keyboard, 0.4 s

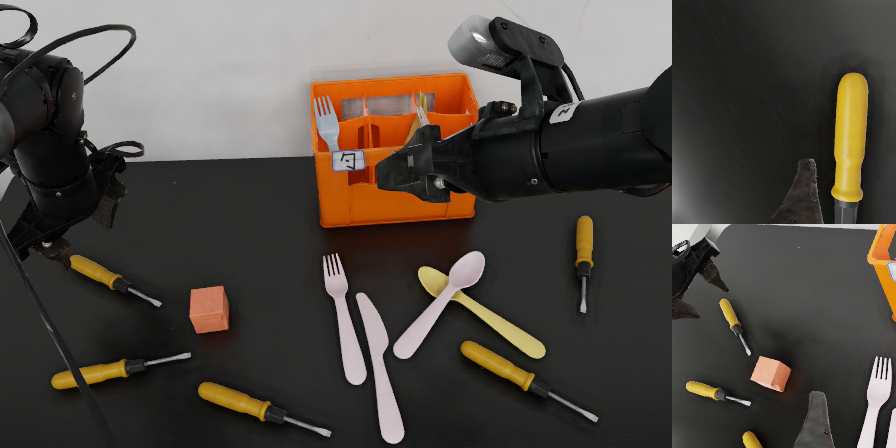R 52 339 350, -66 60 46, 75 48 45, 57. L -303 484 412, -22 97 11, 49 0 87, 58. Camera 557, -3 75 66, 100 4 0

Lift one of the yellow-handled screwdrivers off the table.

R> d1 f1 w1 x1 L> a4 f19 w1 x7
